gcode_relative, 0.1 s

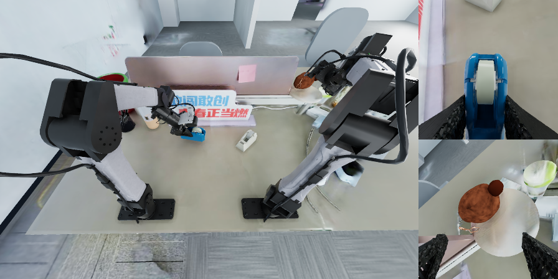R 476 -497 245, 81 -17 -57, -45 -79 -41, 92. L 317 77 81, 1 -63 -78, -98 14 -13, 42. Camera -77 -4 558, 59 0 -81, -1 -100 0

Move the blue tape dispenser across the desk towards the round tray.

T1 G91 G1 X2.6 Y-0.8 Z-1.0 A0.1 B-0.1 C0.0 S93.1
T2 G91 G1 X-0.2 Y0.0 Z-1.2 A0.0 B0.0 C0.0 S0.0
